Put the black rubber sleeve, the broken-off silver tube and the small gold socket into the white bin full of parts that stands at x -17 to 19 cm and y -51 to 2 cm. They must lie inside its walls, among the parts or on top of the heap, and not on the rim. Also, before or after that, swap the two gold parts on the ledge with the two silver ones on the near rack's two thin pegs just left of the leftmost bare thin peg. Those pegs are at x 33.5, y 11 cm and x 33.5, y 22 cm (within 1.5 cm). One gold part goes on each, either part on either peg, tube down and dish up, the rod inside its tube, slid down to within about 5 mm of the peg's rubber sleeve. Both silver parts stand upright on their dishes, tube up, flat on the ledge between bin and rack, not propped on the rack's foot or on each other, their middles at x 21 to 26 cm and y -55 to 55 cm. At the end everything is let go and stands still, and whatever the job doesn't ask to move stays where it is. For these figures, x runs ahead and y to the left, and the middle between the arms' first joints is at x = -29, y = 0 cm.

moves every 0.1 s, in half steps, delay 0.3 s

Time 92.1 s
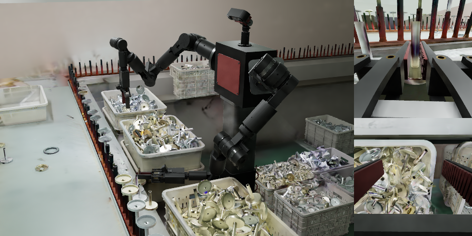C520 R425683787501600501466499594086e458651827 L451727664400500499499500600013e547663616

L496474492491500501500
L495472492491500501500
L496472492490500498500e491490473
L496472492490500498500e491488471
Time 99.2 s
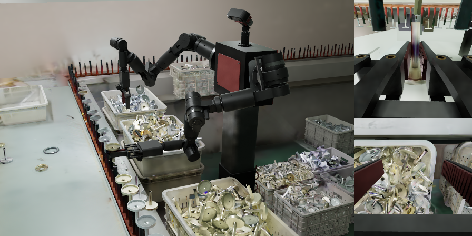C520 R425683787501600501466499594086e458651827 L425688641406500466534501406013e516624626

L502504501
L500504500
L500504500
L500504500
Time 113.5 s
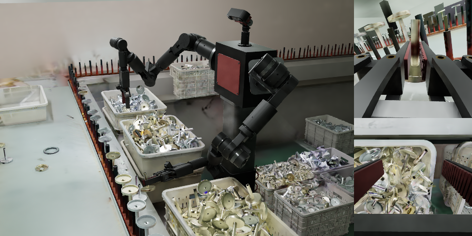C520 R425683787501600501466499594086e458651827 L464707612421499438442533574012e545659606

L492476505481504487500
L490472505481504487500
L495484502489504494500
L495482502489504494500
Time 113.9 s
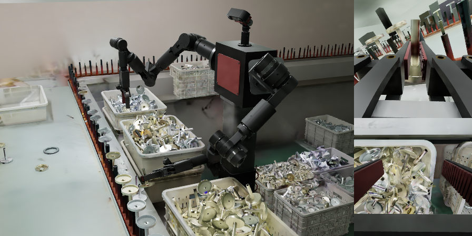C520 R425683787501600501466499594086e458651827 L463703613419498441447546571012e542656604

L492476505481504487500
L490472505480504486500
L493482502489502494500
L495484502490502492500
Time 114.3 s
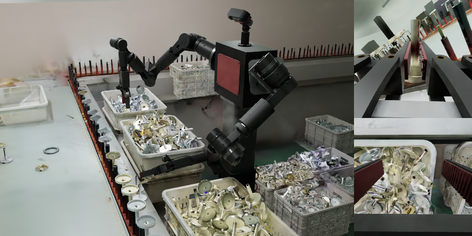C520 R425683787501600501466499594086e458651827 L462699614418498443453558566012e539653602

L492478504483504488500
L490472505481506487500
L495484502488504491500
L495484502489502494500
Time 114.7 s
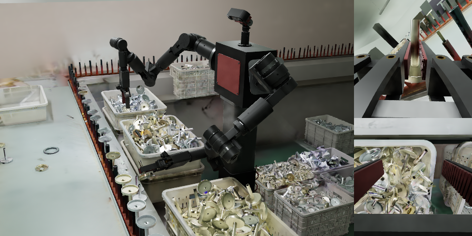C520 R425683787501600501466499594086e458651827 L460694615416499446460569560012e535649600

L492476505483504489500
L489472507480506486500
L495484502490502492500
L498494499458500476500
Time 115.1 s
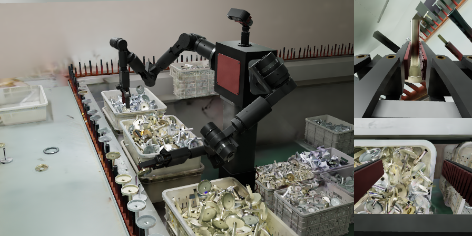C520 R425683787501600501466499594086e458651827 L458689616414499449469580551012e532645598

L500498500417500453500
L497496501410500448500
L497498501410500448500
L497498503410502448500
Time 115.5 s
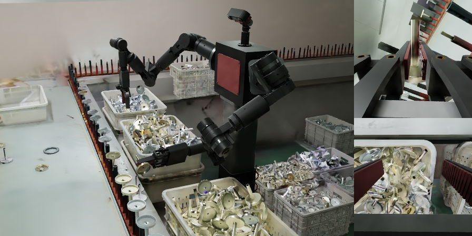C520 R425683787501600501466499594086e458651827 L458687615414500449489598518012e527639599

L497496503408502447500
L499496502408500447500
L499496504410500448500
L499498504450502473500
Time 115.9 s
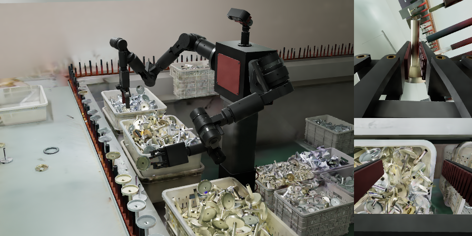C520 R425683787501600501466499594086e458651827 L458687615414500449525587458012e521633606

L497496503491502497500
hold
hold
hold
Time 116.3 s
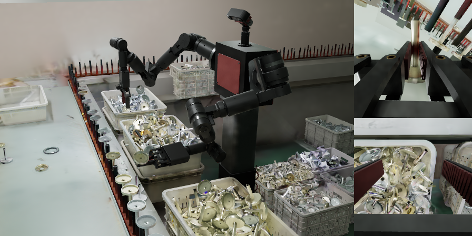C520 R425683787501600501466499594086e458651827 L457686615414499449545547424012e517627614

L494500500496502499500e499498497
L475502497489504494500e496492492
L455502496479508488500e493484485
L436498496471512485500e491476478
L427496495465514485500e492472476
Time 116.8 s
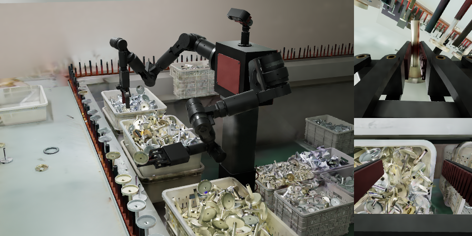C520 R425683787501600501466499594086e458651827 L457687616413500450544545422012e517626613

L430494494463514484500e492472476
L436494494467514486500e494472476
L449494494472512490500e494478481
L468494495483506494500e498486489
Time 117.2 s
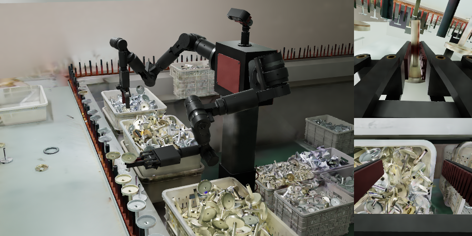C520 R425683787501600501466499594086e458651827 L444688616409500459540519411012e515622610

L488496498494502498500e499494496
hold
hold
hold
